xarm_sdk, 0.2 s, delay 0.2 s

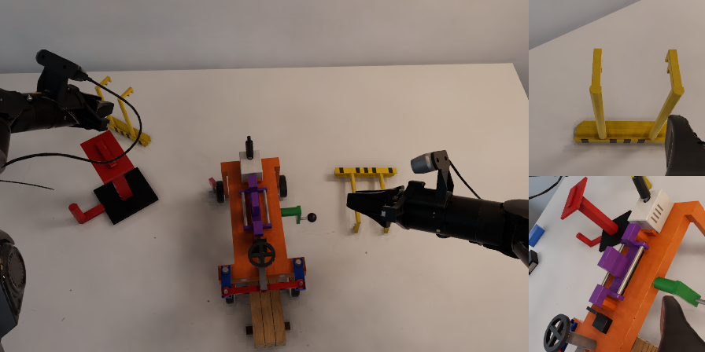R 369 -128 184, 42 82 -38, 49 -56 -67, 22. L 595 302 152, 64 -41 -65, -54 -84 0, 22. Camera 15 26 813, 54 -2 -84, -3 -100 0
right.set_servo_cartesian([369.3, -127.9, 183.7, -119.6, -39.9, -7.1])
right.set_gripper_position(189)
left.set_servo_cartesian([595.5, 301.7, 152.4, -179.9, -49.3, -33.0])
left.set_gripper_position(184)

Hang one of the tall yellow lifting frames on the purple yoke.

right.set_servo_cartesian([369.3, -127.9, 183.8, -119.6, -39.9, -7.1])
right.set_gripper_position(190)
left.set_servo_cartesian([597.1, 301.2, 156.3, -179.6, -50.2, -33.3])
left.set_gripper_position(182)
